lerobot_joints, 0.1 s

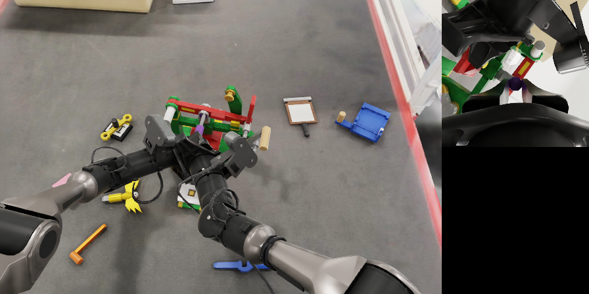R joints 48 116 -75 68 -36 9, 452 26 178, 92 28 -29, 10 53 84, 16. L joints -13 129 -76 64 -48 -41, 494 31 105, 53 -81 -26, 84 54 0, 15. Camera 22 -23 795, 56 0 -83, 1 -100 0
{"right_j1.pos": 48.2, "right_j2.pos": 115.8, "right_j3.pos": -74.5, "right_j4.pos": 67.5, "right_j5.pos": -35.6, "right_j6.pos": 9.0, "right_grip.pos": 19, "left_j1.pos": -13.5, "left_j2.pos": 128.5, "left_j3.pos": -75.5, "left_j4.pos": 63.9, "left_j5.pos": -48.2, "left_j6.pos": -40.9, "left_grip.pos": 17}

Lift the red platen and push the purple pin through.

{"right_j1.pos": 47.8, "right_j2.pos": 116.3, "right_j3.pos": -74.6, "right_j4.pos": 67.1, "right_j5.pos": -34.6, "right_j6.pos": 9.3, "right_grip.pos": 0, "left_j1.pos": -13.5, "left_j2.pos": 128.5, "left_j3.pos": -75.5, "left_j4.pos": 63.9, "left_j5.pos": -48.2, "left_j6.pos": -40.9, "left_grip.pos": 0}
